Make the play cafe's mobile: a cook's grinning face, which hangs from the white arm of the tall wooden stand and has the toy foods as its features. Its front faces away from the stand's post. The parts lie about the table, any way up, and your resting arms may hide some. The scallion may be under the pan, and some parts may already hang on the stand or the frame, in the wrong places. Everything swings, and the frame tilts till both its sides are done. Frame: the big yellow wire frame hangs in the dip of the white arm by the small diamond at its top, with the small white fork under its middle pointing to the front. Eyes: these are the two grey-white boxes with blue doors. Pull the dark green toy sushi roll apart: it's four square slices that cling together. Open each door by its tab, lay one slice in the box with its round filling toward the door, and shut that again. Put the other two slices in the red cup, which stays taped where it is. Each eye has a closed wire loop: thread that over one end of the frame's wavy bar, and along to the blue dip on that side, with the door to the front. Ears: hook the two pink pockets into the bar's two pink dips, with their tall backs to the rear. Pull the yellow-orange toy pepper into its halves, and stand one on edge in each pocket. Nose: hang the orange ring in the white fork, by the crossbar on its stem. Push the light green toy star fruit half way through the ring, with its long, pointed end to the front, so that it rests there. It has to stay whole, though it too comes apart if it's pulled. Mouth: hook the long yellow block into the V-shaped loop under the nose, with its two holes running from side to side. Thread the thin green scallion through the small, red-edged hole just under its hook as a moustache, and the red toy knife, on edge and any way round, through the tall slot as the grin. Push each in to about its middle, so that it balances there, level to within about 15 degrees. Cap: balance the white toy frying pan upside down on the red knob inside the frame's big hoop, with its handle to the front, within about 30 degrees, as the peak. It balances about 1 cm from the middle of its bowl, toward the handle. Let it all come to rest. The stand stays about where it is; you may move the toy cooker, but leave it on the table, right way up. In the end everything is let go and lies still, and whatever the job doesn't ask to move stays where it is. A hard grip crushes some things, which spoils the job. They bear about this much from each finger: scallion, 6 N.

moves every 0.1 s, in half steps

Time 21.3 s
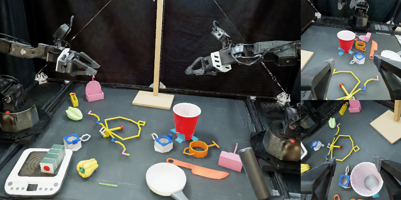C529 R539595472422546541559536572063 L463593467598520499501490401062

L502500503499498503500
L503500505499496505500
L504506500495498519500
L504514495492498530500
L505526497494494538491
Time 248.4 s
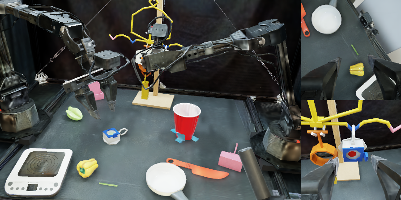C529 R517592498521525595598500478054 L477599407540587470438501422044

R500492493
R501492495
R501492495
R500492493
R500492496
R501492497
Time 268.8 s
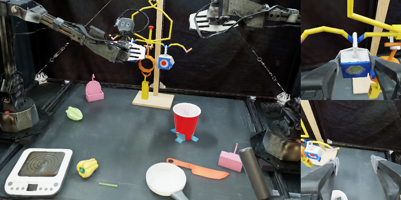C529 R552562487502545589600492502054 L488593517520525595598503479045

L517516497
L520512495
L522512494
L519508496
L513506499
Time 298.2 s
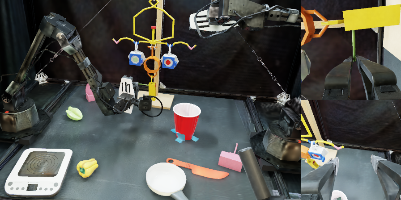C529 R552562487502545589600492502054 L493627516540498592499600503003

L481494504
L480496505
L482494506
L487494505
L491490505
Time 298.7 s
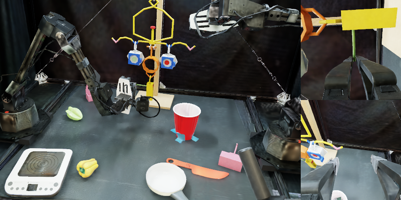C529 R552562487502545589600492502054 L491628516541498591499600502003

L491490505
L491490505
L493490504
L496492505
L496498505
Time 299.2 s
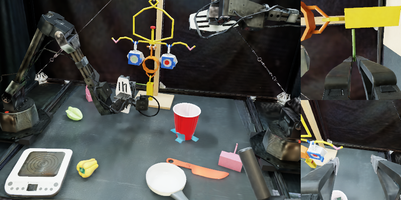C529 R552562487502545589600492502054 L491627516540498591500600503003

L496498505
hold
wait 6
L502498499500502500500
L506496499
L506498499
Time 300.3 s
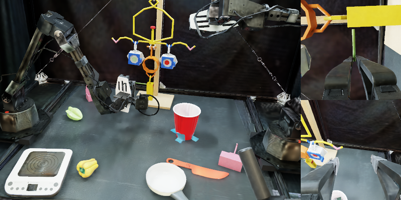C529 R552562487502545589600492502054 L491626517541497591501600503003

L504500500
hold
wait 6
L502500503500504500500
L501500506
L499502505
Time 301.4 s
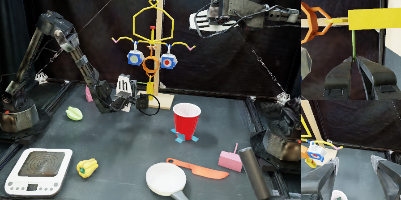C529 R552562487502545589600492502054 L492626517542497591500600503003

L495504503
L494504501
L496504500
L495506499
L496504500
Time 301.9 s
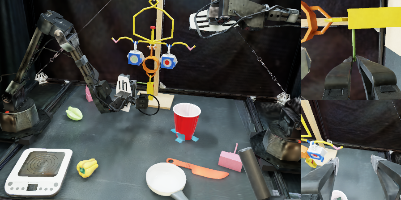C529 R552562487502545589600492502054 L491626517543497590500600503003

L497502499
hold
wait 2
L498502504500502500500
L498504504500506500500
L498502504
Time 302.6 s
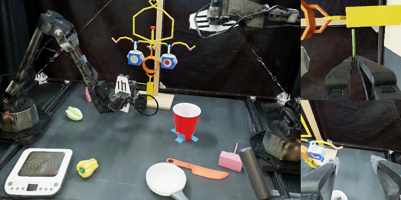C529 R552562487502545589600492502054 L491627518544498590500600502003

hold
hold
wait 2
L506500499
L512502497500498500500
L512500497
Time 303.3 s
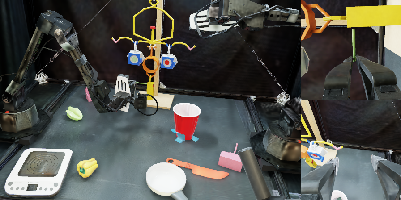C529 R552562487502545589600492502054 L491626518544498590501600502003

L512500497
L511504498
L510504497
L508508498
L507506496
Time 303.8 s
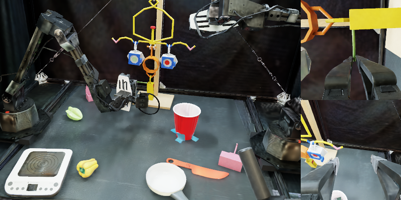C529 R552562487502545589600492502054 L492626518544497590502600502003

L505506497
L505506497
L505506497
L503504498
L502504499
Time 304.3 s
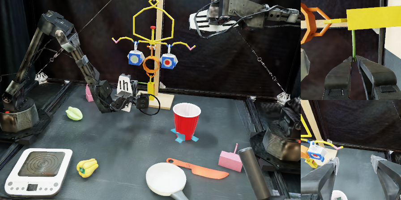C529 R552562487502545589600492502054 L493626518544498590501600502003

hold
hold
L505500497
L510500497
L513500495
L513500495
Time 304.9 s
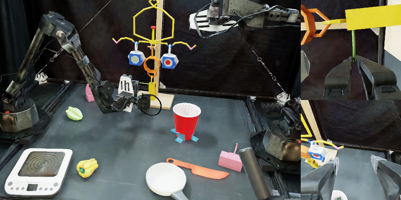C529 R552562487502545589600492502054 L494627518543498590501600502003

L510500497
L505500497
hold
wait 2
L494498501
L489496502
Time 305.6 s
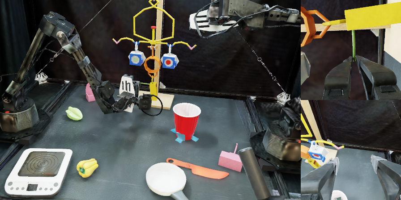C529 R552562487502545589600492502054 L495627517544498590500600502003

L481496504
L480494505
L481492507
L480494505
L481494504
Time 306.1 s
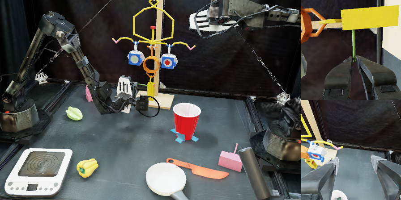C529 R552562487502545589600492502054 L492628517544498590499600502003

L486492504
L490490506
L491490505
L491490505
L491490505
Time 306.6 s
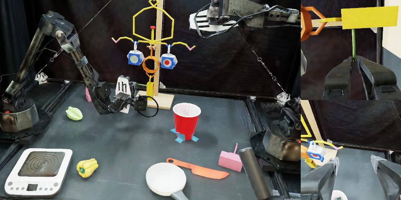C529 R552562487502545589600492502054 L491628517544498590500600502003

L494492506
L498494504
L498496504
hold
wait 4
L501498495500496500500
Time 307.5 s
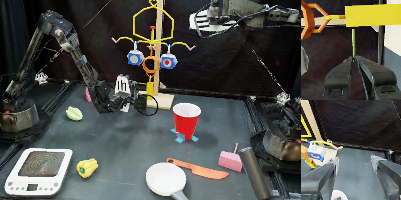C529 R552562487502545589600492502054 L491627518544498590500600502003

L503496489
L504496484500494500500
L507496484
L508496486
L508498491
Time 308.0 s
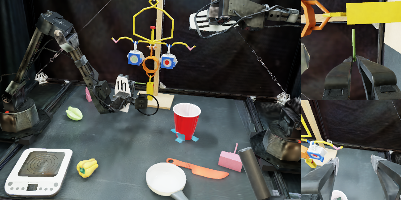C529 R552562487502545589600492502054 L490627517540498592501600502003

L509498492
L509498492
L509498492
L508500493
L504500495
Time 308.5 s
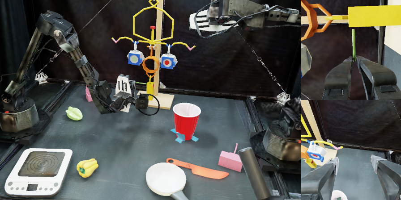C529 R552562487502545589600492502054 L491626516540498591501600502003

hold
hold
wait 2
L498506501498504501500
L498510504499506503500
L497508502
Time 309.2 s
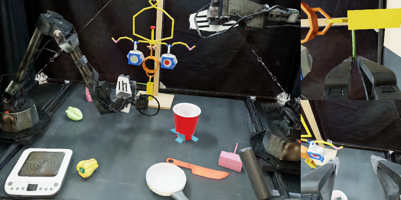C529 R552562487502545589600492502054 L492626516543498590500600502003

L493506504
L492506507
L492506507
L492504507
L492506507
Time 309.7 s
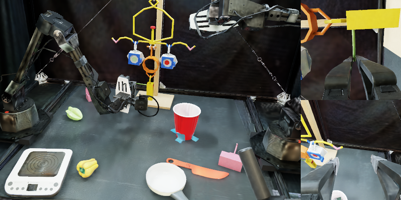C529 R552562487502545589600492502054 L491627516543498590500600502003

L494504506
L496502505
hold
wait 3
L499498498502498499500
L497498499502496499500
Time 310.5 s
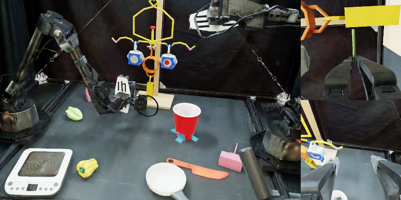C529 R552562487502545589600492502054 L490627516543498590500600502003

hold
hold
L503498498
L504498495
L502498496
